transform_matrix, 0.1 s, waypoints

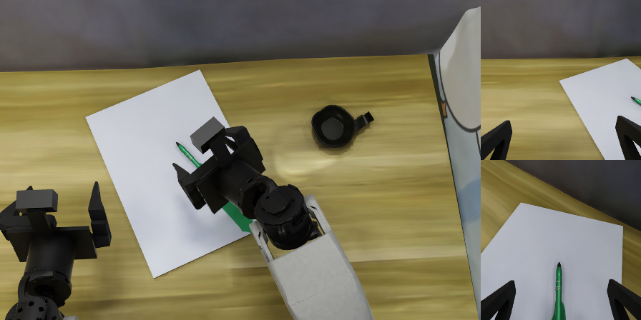R 528 70 76, 67 56 -48, 65 -76 2, 80. L 448 256 134, 94 1 -35, 1 -100 -1, 89. Camera 158 20 952, 38 -1 -93, -3 -100 0
right matrix: 0.357 0.648 0.673 0.528 0.324 -0.762 0.561 0.070 0.876 0.017 -0.482 0.076; gripper: 0.080
left matrix: 0.352 0.011 0.936 0.448 -0.008 -1.000 0.014 0.256 0.936 -0.012 -0.352 0.134; gripper: 0.089

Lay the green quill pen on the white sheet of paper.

right matrix: 0.344 0.647 0.681 0.527 0.302 -0.762 0.572 0.070 0.889 0.009 -0.458 0.090; gripper: 0.090
